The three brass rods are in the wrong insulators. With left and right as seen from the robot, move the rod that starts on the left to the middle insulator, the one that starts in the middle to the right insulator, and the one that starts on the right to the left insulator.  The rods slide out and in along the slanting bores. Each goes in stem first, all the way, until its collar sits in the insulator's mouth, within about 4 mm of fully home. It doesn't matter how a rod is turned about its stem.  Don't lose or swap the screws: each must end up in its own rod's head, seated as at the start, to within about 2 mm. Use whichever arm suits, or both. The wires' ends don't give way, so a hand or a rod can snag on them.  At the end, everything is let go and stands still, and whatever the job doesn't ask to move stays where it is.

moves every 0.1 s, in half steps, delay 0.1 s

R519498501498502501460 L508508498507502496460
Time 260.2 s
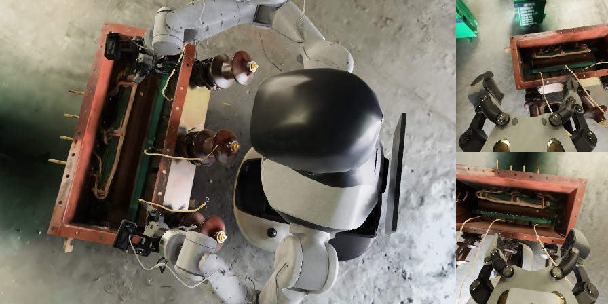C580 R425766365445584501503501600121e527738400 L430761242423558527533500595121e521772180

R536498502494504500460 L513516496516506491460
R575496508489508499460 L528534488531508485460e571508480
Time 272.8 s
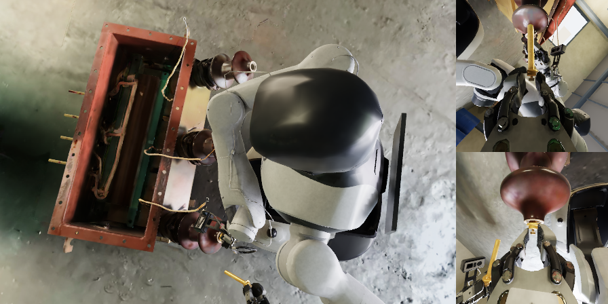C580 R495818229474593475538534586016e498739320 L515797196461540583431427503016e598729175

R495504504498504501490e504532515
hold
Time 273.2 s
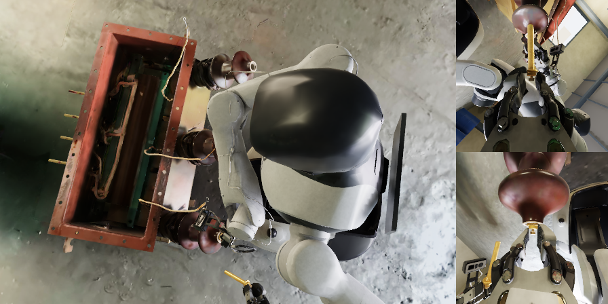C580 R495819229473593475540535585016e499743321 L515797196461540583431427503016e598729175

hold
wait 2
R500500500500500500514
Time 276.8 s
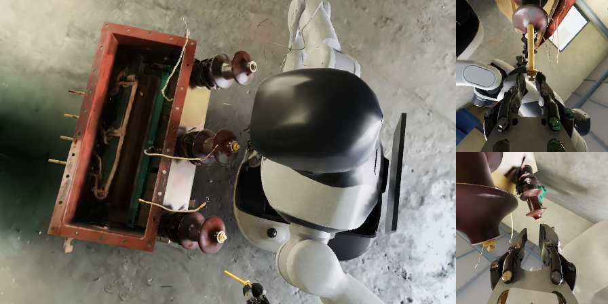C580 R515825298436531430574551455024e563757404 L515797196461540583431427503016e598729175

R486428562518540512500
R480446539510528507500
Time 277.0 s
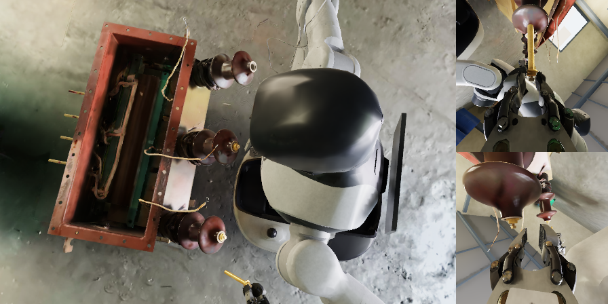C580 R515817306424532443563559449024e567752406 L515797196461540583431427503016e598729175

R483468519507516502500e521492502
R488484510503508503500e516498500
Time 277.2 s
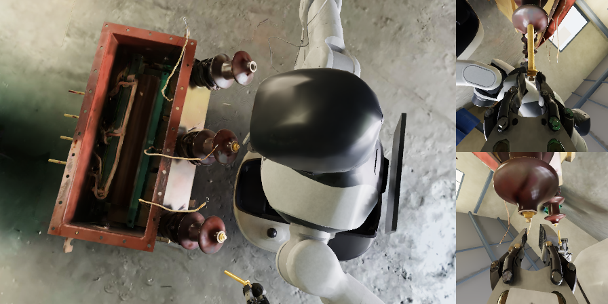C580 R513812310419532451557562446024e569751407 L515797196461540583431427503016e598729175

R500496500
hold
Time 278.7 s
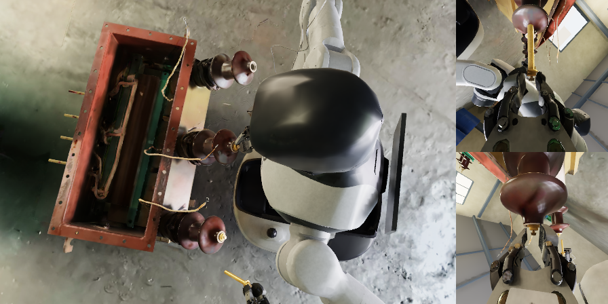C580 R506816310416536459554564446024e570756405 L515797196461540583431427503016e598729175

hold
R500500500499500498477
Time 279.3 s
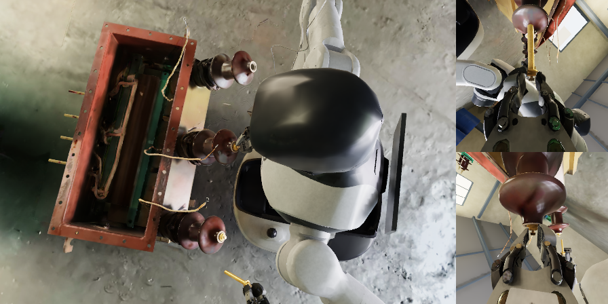C580 R506816310417537458555563445016e570756405 L515797196461540583431427503016e598729175

hold
hold
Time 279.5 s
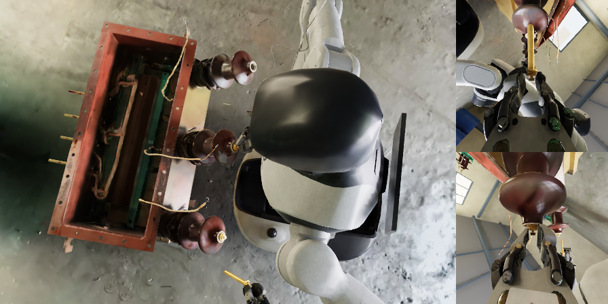C580 R506816310417536458555564446016e570756405 L515797196461540583431427503016e598729175

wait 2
R502496501
R504494501498498501490
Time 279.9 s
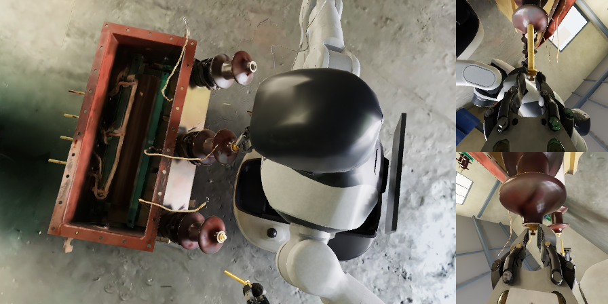C580 R506816310417536458555564446016e570756405 L515797196461540583431427503016e598729175

R517484501495494504490 L494496516501508502490
R525476501493492506490 L488492532499516502490
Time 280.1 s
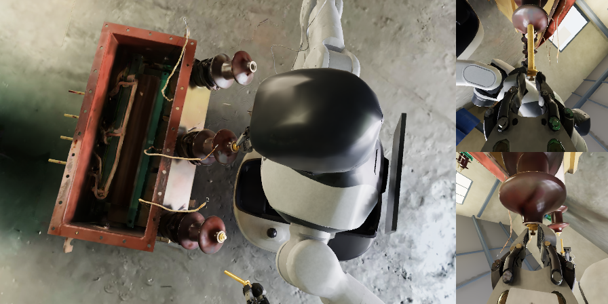C580 R507815310417536458555564446016e570755405 L515797196461540583431427503016e598729175

R537470504491490505490 L477484567500536506490
R543464505491490505490 L469480592500550508490
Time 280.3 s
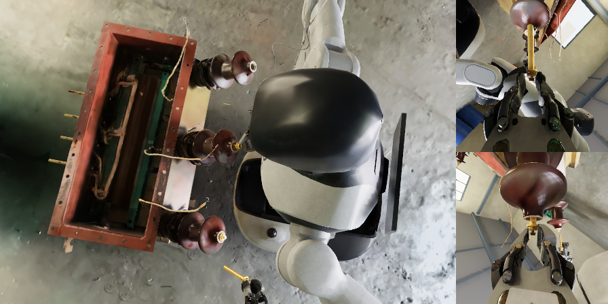C580 R510812310417532453555563446016e571752406 L514796200468540586433426509016e595730172

R544468510496486507490 L467476607500560506490
R546470510499480511490 L470478610499562504490
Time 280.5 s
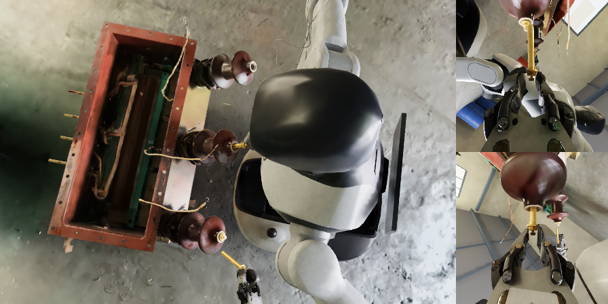C580 R514808311419528449556563446016e573747408 L511794210484540590438425522016e587731166

R544478517504474513490 L474480607497562505490
R544482517505470517490 L476482602493562504490e330482433
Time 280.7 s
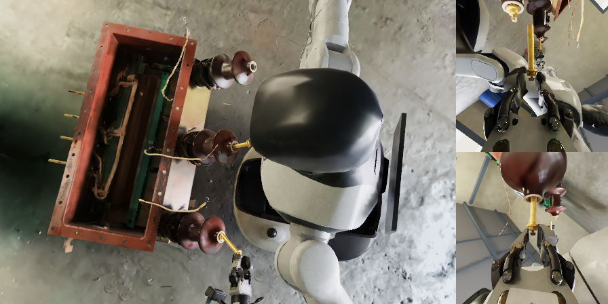C580 R519805311422524442557566451017e575742410 L508792221504540591445425536016e575732158

R542482524504474515490 L480482593489558505490e320460448
R543476528505480509490 L489484586485554504490
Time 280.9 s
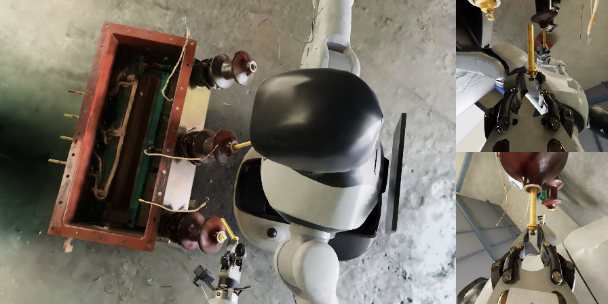C580 R524803313428520434558570458016e576736411 L505790232523543587455425549016e557730152

R541478551511488503490 L493484579480546510490
R540478570515492500490 L495482572475540515490
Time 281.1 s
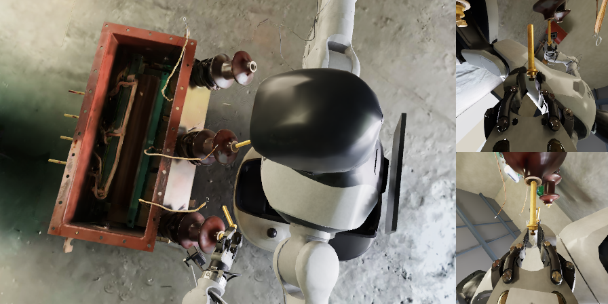C580 R527801315431519430558572462016e577731411 L504789239534547582463427557016e543726150

R536488600524496497490 L501478579469536523490
R533496619531498498490 L504476582464536529490
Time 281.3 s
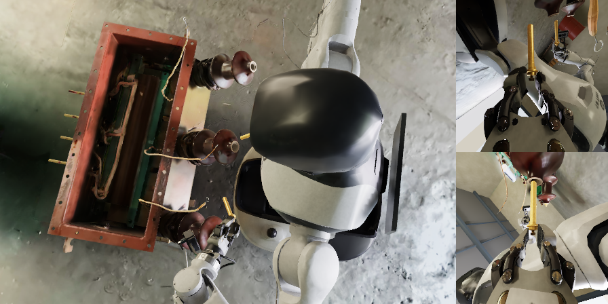C580 R532799325434524429559574470016e580717411 L503787248542559569479432571016e523713153

R530500629534498497490 L510472589463536533490
R530504631536498494490 L511476592462536535490
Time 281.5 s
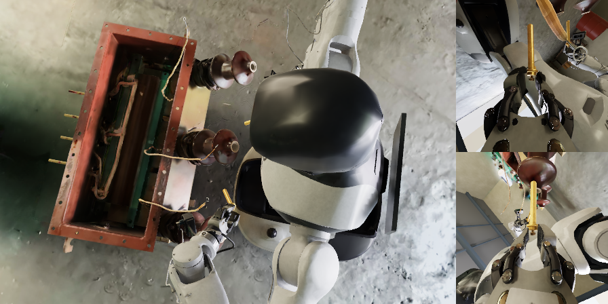C580 R535798334434530431560576476016e582708409 L503785255544568559490439578016e512705158

R528504631536498494490 L517480593465538532490
R528502631535496492490 L518486595467538532490
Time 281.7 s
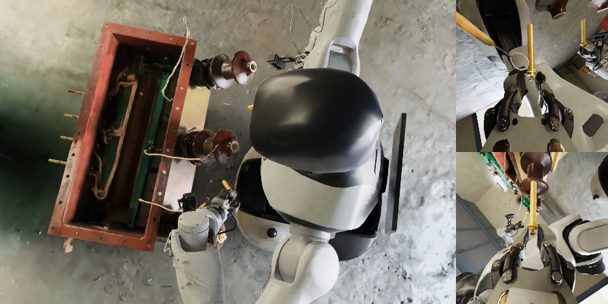C580 R538798350436542436562578488016e583695405 L504782267539583539511453588016e496692174

R526504630535496492490e534442457 L518492595469536529490
R523506628535498492490e545458459 L519496597470538527490
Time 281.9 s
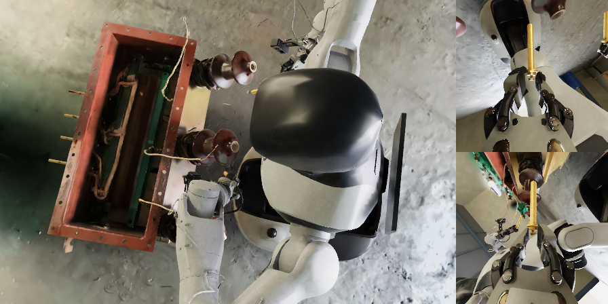C580 R540798360437549439564577496016e583690402 L506781273536589527522463590016e489686187

R511502605528500496490 L523504597469538523490e498440716
R507500579520500497490 L527510598469538521490e535448723
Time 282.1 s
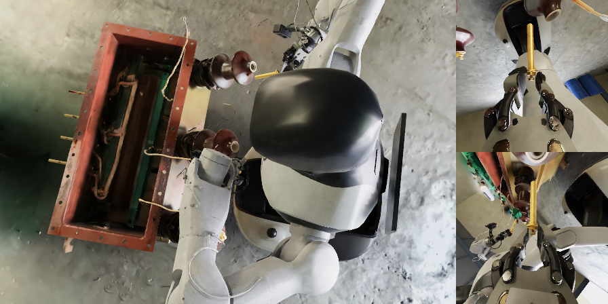C580 R544799376440559446566574508016e588685398 L509781285529595508541480589016e485679213

R503500541510498499490 L530526585470534519490
R500500516e524502489 L539538574474530511490
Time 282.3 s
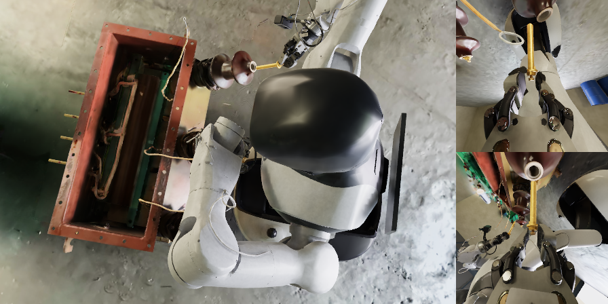C580 R544800382441563450567573513016e589684397 L512783294522597493553494584016e488675235

Re528504490 L539536549483520505490e550512619
R497496503 L531530529490510503490e542508578
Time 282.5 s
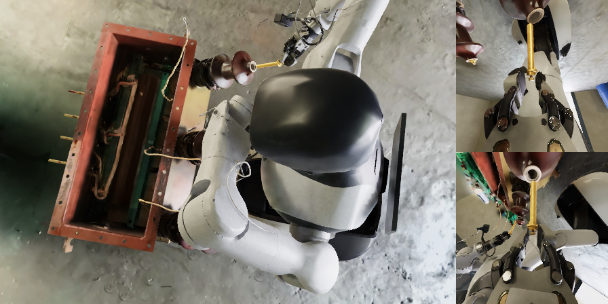C580 R544800383442564450567573514016e591684396 L516787300519597483561502579016e492677250

L505516511495504504490
L499504504
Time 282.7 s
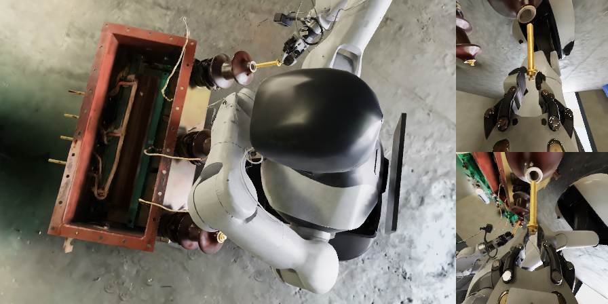C580 R544800383441563450567573514016e592684396 L519789303517596480563505577016e496677256

L496500501
hold
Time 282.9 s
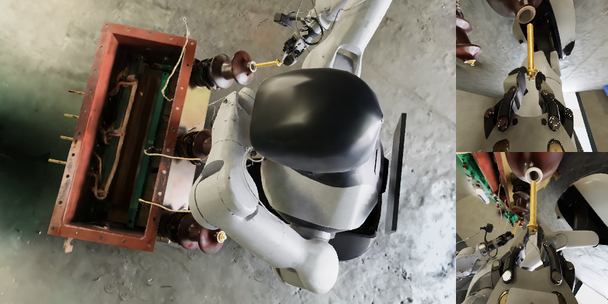C580 R544800383441563450567573514016e592684396 L519790303517596479564505577016e496678257

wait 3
R496506499500502500490 L492504502
R490510501501502502490 L486508502500498500490
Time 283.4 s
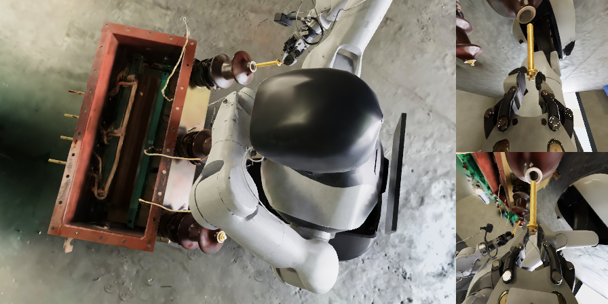C580 R544800384441564450567573514016e592684395 L519790303517596479564505577016e496678257

R482518501501502504490 L484518502502492499490
R476524503501504504490 L482526503504488501490
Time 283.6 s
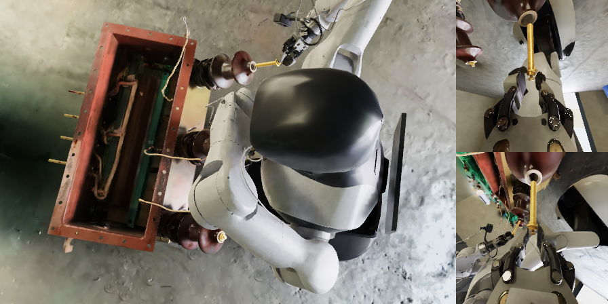C580 R543801384440563451567573513016e592685396 L517791303517596480563505578016e495678257

R470528504e509536516 L488536508503482512490
R466530505496502501490e507540519 L497544511500480521490e515512531
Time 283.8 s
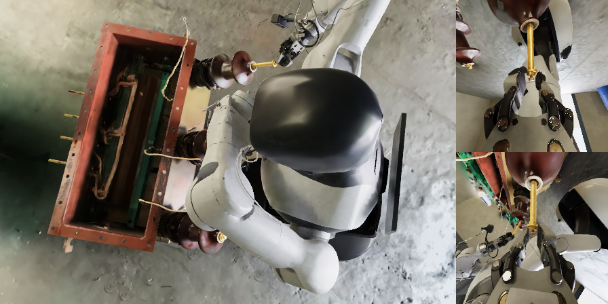C580 R541804384439563452566574513016e592688398 L515794304516597483558505581016e494680257

R459532509497504503490 L503550512500478523490e521514540
R458536507497502503490 L494550510501472525490
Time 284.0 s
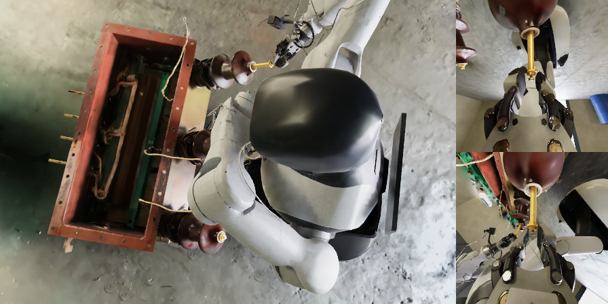C580 R537807385438562452566574511016e593692400 L515799306510598484550509586016e495682260

R457536508497502503490 L486548508507474519490
R455536508496502501490 L479548506512478513490
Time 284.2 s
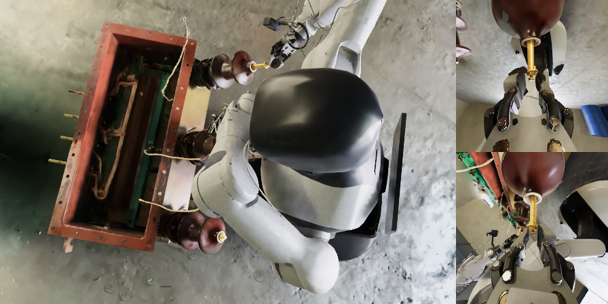C580 R533811385437561452566575509016e592697403 L514804307503599487540511591016e497683263

R460532507496502501490 L475544501510482512490
R463528508 L479542500507488510490
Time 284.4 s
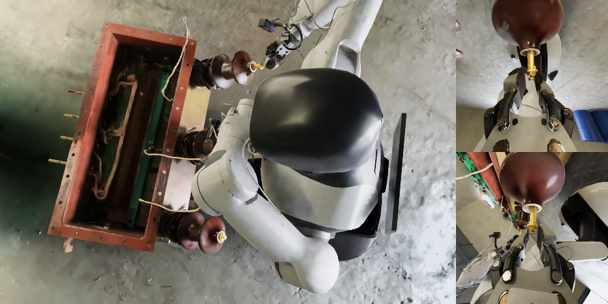C580 R529814386437561451566575508016e590701405 L511809308499600492532508595016e497685264

R475518507499502502490 L485530500506494507490e473534493
R484510502 L491520498504498505490e467534484
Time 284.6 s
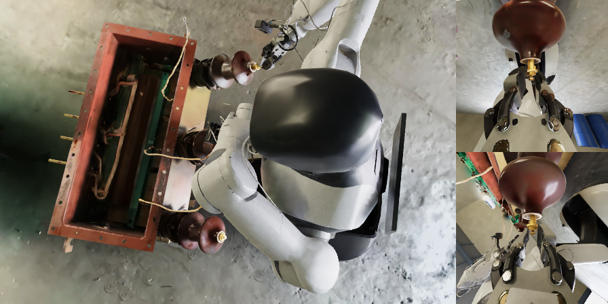C580 R526817387437560451566575507016e589704406 L509813308495600494528507596016e496687265

R492504502 L504510501
R496502501 L508502500
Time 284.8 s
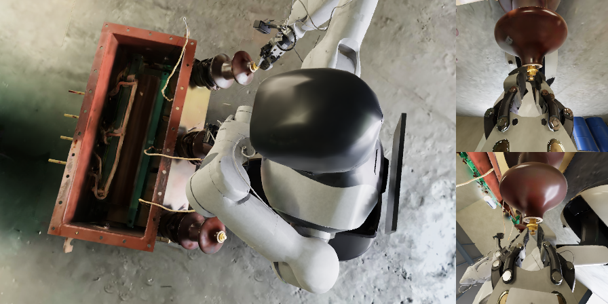C580 R525817387436559451565575506016e588705407 L508815308494600495527506596016e493690264

hold
hold
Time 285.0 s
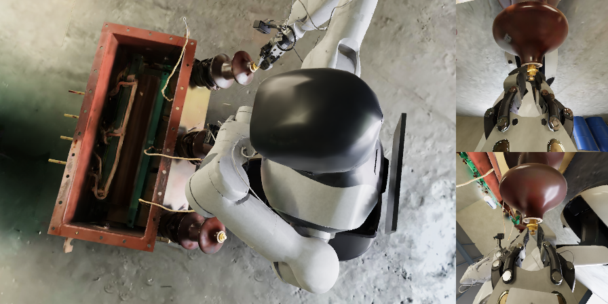C580 R525818387436559451565575506016e588706407 L509815308494600495527506596016e492691264

hold
R494502502 L499502502
R492502502 L495506504502498499490
R490504503 L492508502502494501490
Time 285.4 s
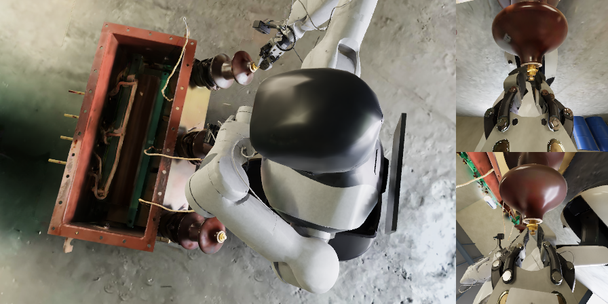C580 R525818387436559451565576506016e588706407 L509815308494600496527506596016e492691264

R490506503 L492508502504494501490e477524484
R492504502 L492506502e472526481
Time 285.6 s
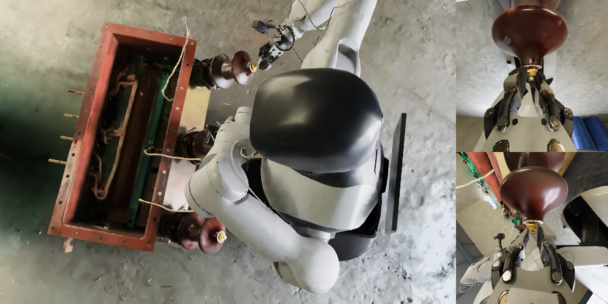C580 R524818387436559451565576506016e588706407 L508816309494600496525505597016e492691263

R494502502500502500490 L501506502501496498490
R496502501 L500504500
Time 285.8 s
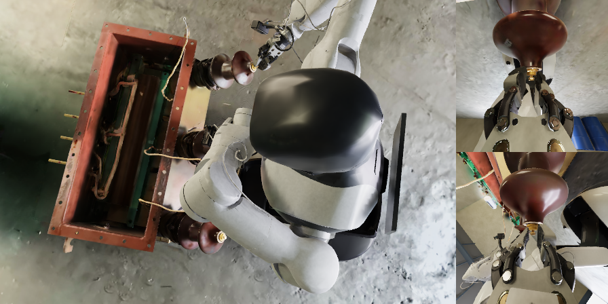C580 R523819387436559451565576506016e588707407 L507816309494600498524504597016e489694261

L496502501
L496502501
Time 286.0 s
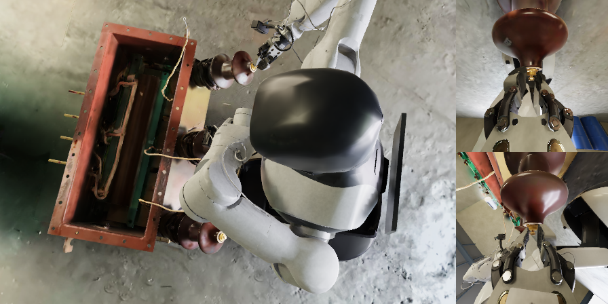C580 R523819388435559452565576506016e588707407 L507816309494600498523504597016e489694261

L496502501
L496502501
L496502501
L496502501
L496502501
L496502501
L496502501
L496502501
L496502501
L496502501
R498500501500500500515 L496502501501500502515
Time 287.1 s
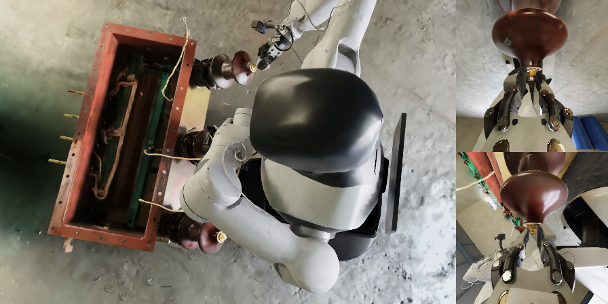C580 R523819388435559452565576506016e588707407 L507816309494600498523504597016e489694261

R498500501500500500515 L496502501501500502515
R504496499500500500512 L501498498498504501512
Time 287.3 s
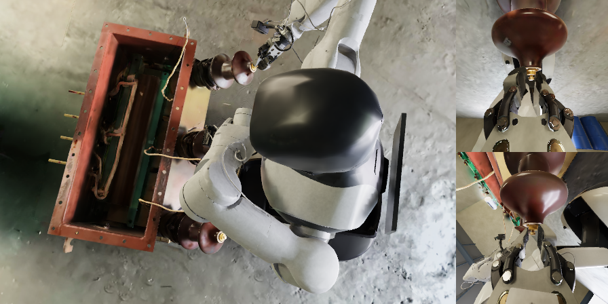C580 R523819388435559452565576506023e588707407 L507816309494600498523503597023e489694261

R510490497 L505492495495506497500e495506495
R526476497502498499500 L518472497492510492500e498494494
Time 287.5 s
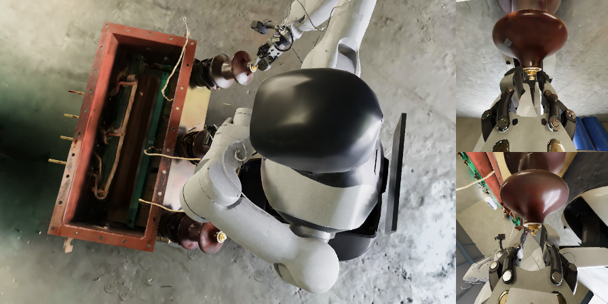C580 R523818387435559452565576505030e588707407 L507816308494600497525505597029e489694261

R542466495504496499500 L529458498489514489500
R550460492503496497500 L529448498486520487500
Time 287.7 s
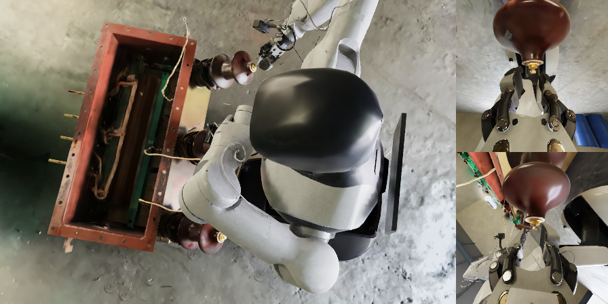C580 R526816387436559452565576507030e589704406 L510813307498600493529508595029e488694260

R552458492503496497500 L526444497486522487500
R538470496 L516458500491518490500e528460511
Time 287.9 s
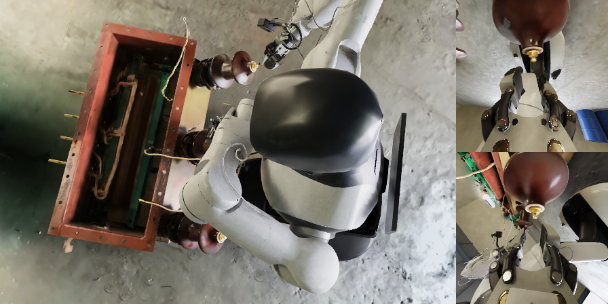C580 R530811386437560451565575509030e591699404 L513807306502599487538512592029e489692260

R526482497 L509474502495512491500e538456518
R513490496 L493488498496506501500
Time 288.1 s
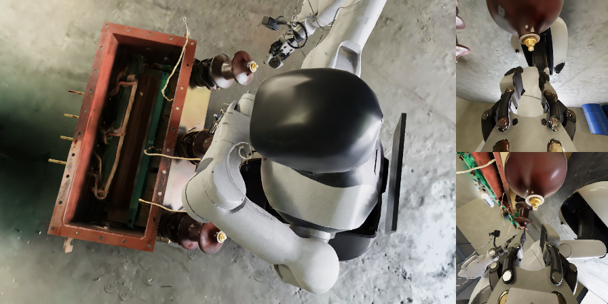C580 R533809385437561452565575510030e592696402 L516803306506599484544512589030e491688261

R508496500 L492496500
R506500500
